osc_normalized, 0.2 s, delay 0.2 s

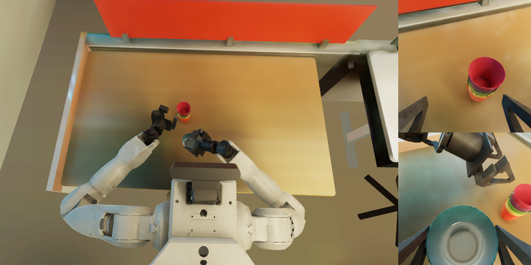R 374 52 270, 34 77 -54, 91 -42 -1, 79. L 535 169 227, 79 -31 -53, -36 -93 0, 89. Camera 54 18 1423, 30 -1 -95, 1 -100 1

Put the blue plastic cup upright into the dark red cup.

[0.143, -0.004, 0.011, 0.000, -0.001, -0.026, -0.65, -0.095, 0.115, 0.001, -0.006, 0.001, 0.107, -1.00]
